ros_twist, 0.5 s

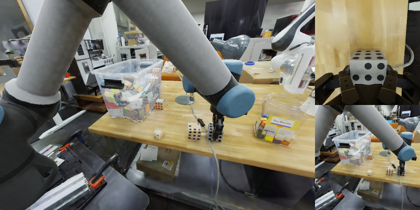R 545 -379 40, 0 0 -100, -97 -26 0, 53. Camera 69 -416 420, 71 52 -48, 56 -82 -6

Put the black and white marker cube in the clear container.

twist: {linear: {x: 0.012, y: 0.026, z: 0.153}, angular: {x: 0.00, y: 0.00, z: 0.06}}
gripper: {position: 0.013}
